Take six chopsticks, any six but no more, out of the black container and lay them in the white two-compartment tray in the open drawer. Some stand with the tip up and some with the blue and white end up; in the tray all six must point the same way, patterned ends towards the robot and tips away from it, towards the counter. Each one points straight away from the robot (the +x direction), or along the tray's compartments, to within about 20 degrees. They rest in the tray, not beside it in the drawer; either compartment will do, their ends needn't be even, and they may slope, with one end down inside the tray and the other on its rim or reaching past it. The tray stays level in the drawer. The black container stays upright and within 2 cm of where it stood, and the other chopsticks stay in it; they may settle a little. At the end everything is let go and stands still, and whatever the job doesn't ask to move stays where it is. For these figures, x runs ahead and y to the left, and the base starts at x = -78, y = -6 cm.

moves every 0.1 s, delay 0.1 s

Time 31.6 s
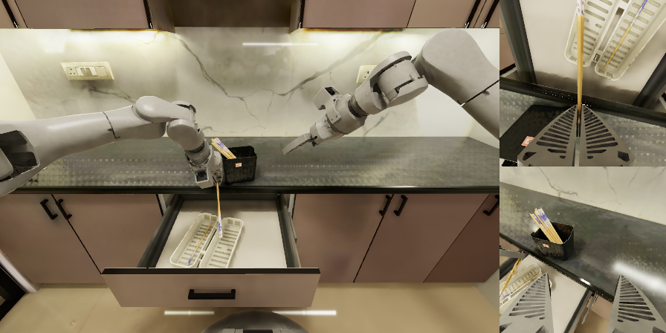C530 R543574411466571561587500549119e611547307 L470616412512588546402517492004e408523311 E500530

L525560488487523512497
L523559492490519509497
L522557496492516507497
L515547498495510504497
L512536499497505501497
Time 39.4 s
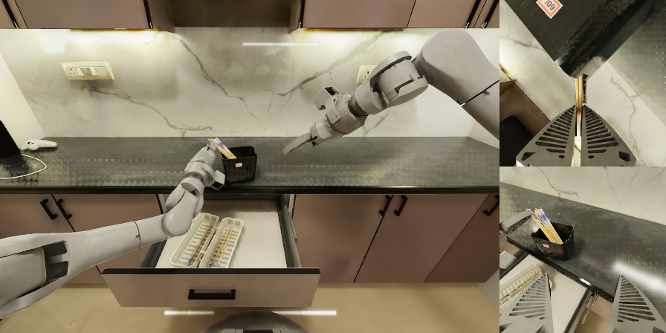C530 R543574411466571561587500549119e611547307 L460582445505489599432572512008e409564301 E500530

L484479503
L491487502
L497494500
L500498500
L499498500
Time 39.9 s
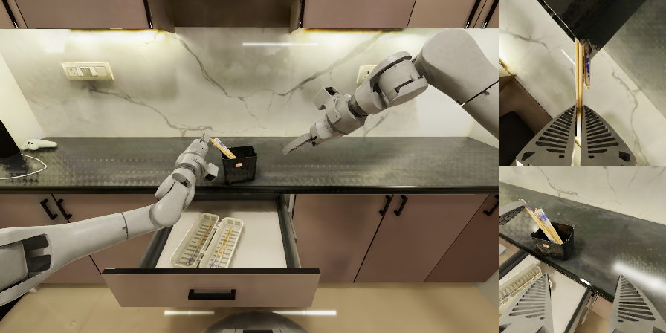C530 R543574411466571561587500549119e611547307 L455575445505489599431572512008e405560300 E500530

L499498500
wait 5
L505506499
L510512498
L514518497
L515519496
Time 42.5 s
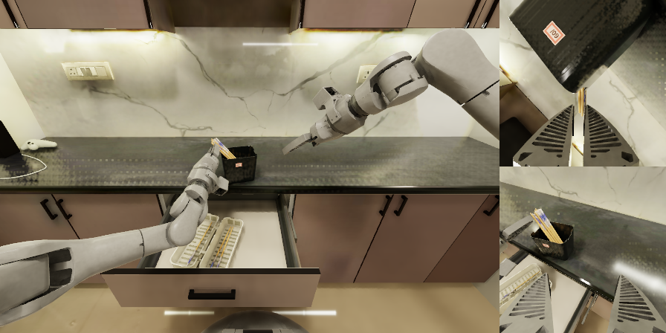C530 R543574411466571561587500549119e611547307 L464587441505489599431572511018e411567301 E500530

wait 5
L500499503
L499498507
L500497510499499501500
L500497511
L501497508
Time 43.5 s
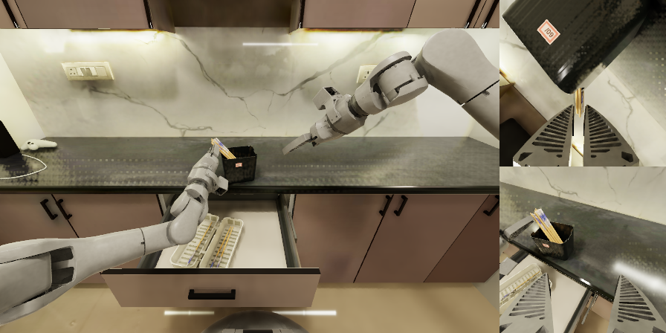C530 R543574411466571561587500549119e611547307 L463587442504490599431571510018e412567301 E500530

L501498506
L501498504500500500482
L501498502500500500482
L501499501500500499494
hold
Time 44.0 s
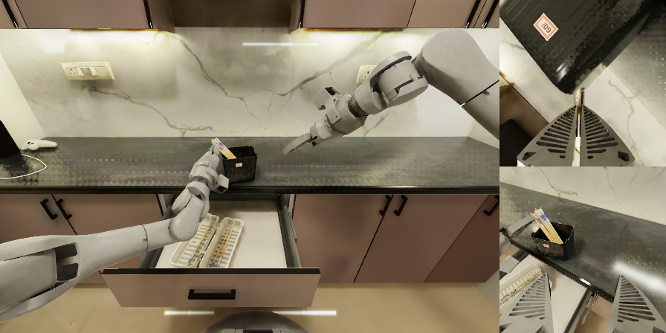C530 R543574411466571561587500549119e611547307 L463587444504490599430571510004e413566302 E500530

hold
hold
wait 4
L499500497501499500497
L499500494502498500497
L499500493502498500497
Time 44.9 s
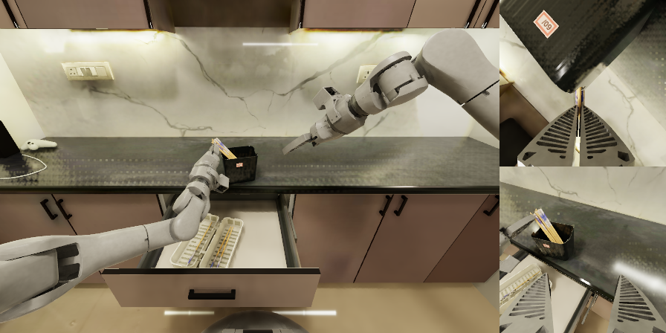C530 R543574411466571561587500549119e611547307 L463586444503489599431572510003e413567302 E500530

L500501494
L501501497501499501515
L501501498501500501515
L501501498500500500512
hold
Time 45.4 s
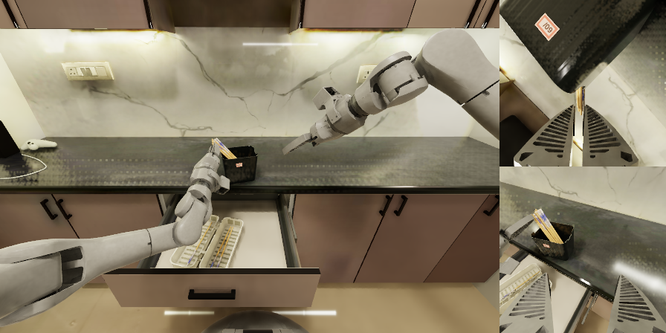C530 R543574411466571561587500549119e611547307 L463587442501488599431571510016e414568302 E500530

hold
hold
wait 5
L500499503501504501500
L499498505501508501500
L496500506500505500500
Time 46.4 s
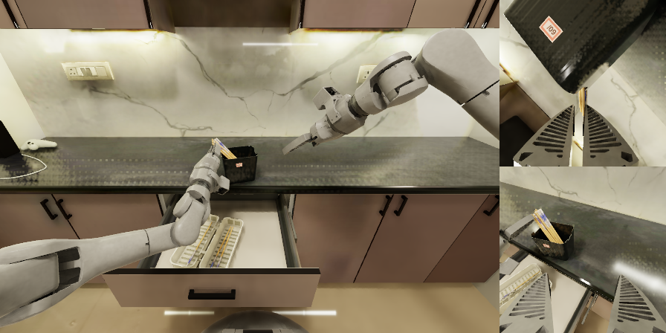C530 R543574411466571561587500549119e611547307 L464586442506487599431571513016e413568302 E500530

L497501504
L499501503499500500484
L500501502499500500484
hold
hold
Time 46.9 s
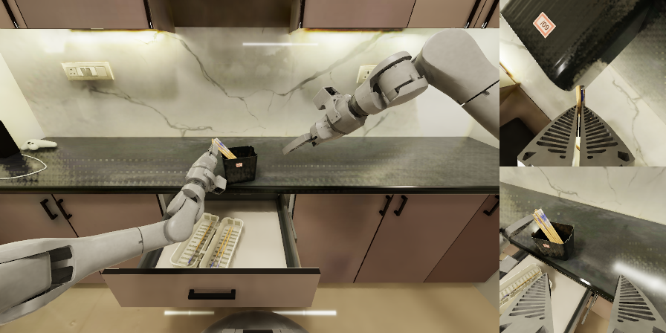C530 R543574411466571561587500549119e611547307 L463586444508487599431571515003e411566301 E500530

hold
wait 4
L492490502
L485480503
L478469504
L475466504
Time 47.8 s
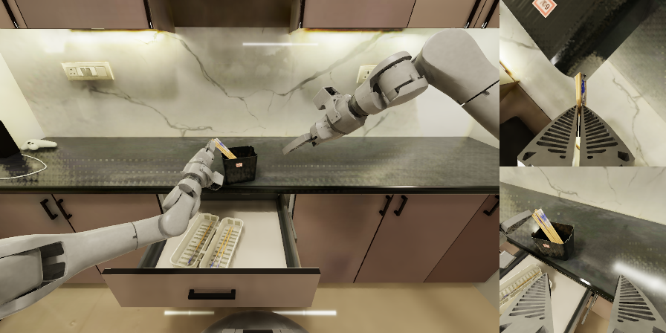C530 R543574411466571561587500549119e611547307 L459582445508488599431571514003e408563300 E500530

L476460504
L478457503
L489449501
L499444499
L511448492498502500498
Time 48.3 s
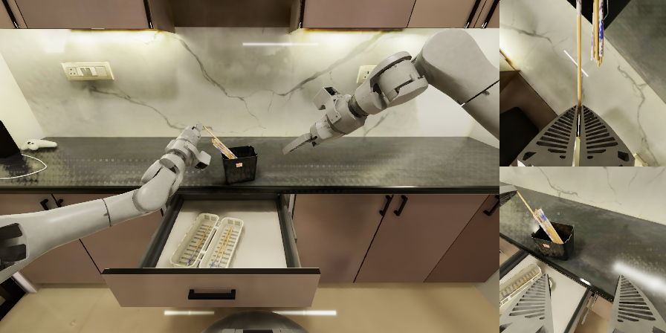C530 R543574411466571561587500549119e611547307 L450561446508488599431571514003e398551297 E500530

L517455486494504499498
L522491474483508501498
L523524463474511503498
L520544461472512507498
L517548464474512509498
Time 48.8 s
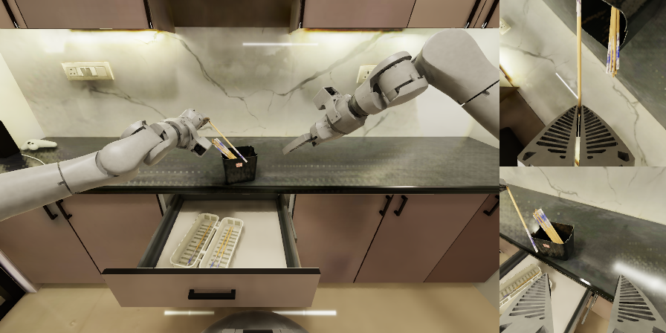C530 R543574411466571561587500549119e611547307 L460559435520518596431573501003e390536291 E500530

L516553469475512510498e497488496
L516554472476512512498e504496508
L518563474476513513498
L520561476478514513498
L519558479481514514498
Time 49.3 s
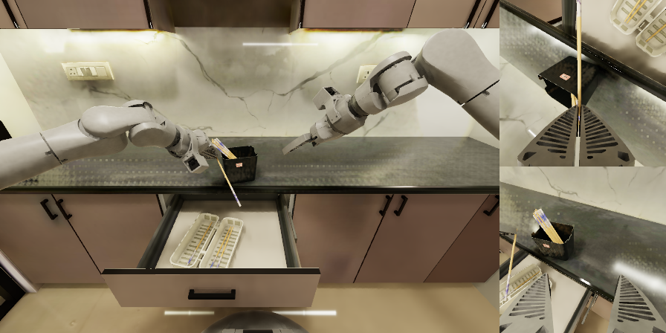C530 R543574411466571561587500549119e611547307 L468590420530563572417554487003e391530293 E500530

L520558481482515515498
L522558483483516516498
L523557485485517517498
L524558487487518518498
L523560490489519519498
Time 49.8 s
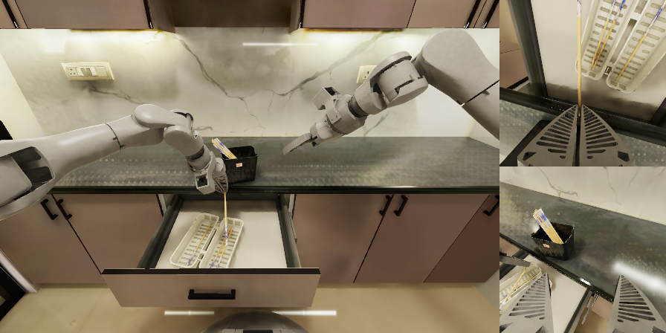C530 R543574411466571561587500549119e611547307 L477623410522589539403525498003e409531312 E500530

L524557494493519516498
L524554496495519514498
L517544499497513510498
L513531502499507505498
L506516502500503502498
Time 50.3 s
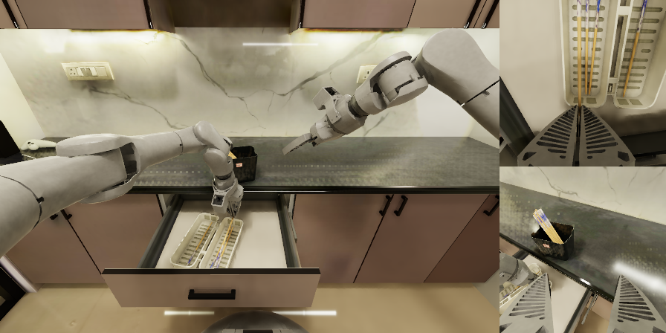C530 R543574411466571561587500549119e611547307 L485650408508596525403502524003e438532325 E500530

L502506500
L500502499
L498502500
L499502500
L498502500
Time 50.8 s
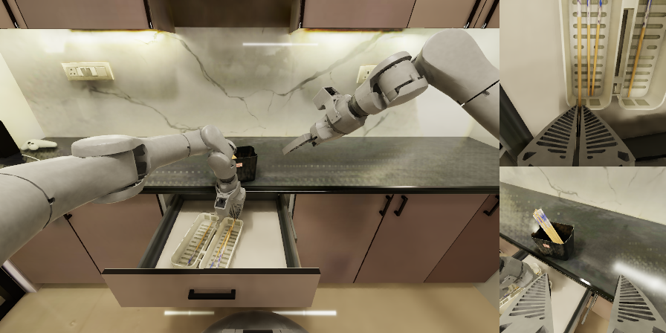C530 R543574411466571561587500549119e611547307 L486652408508597525403501525003e442533326 E500530

hold
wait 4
L498506498
L496513497501499500498
L497518498
L497519500
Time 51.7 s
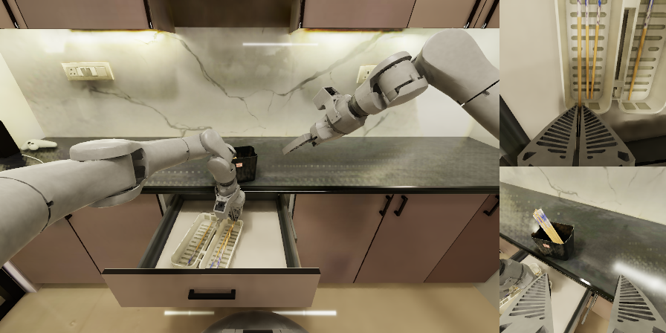C530 R543574411466571561587500549119e611547307 L485656407507596525403501525003e442535326 E500530

L499518500
L501517500
L501510501500500500514
L501503501500500500510
L501499501500500500507
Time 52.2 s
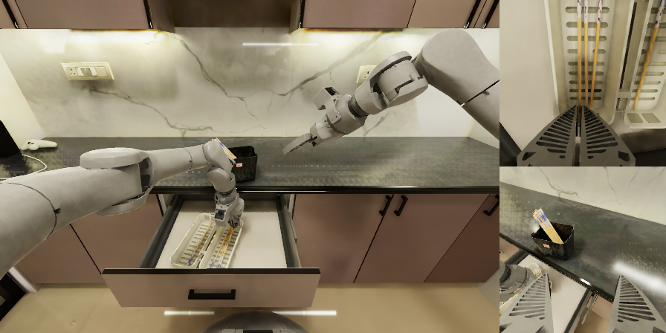C530 R543574411466571561587500549119e611547307 L485664407507596525403501525008e444538326 E500530

hold
hold
L500498501
hold
hold
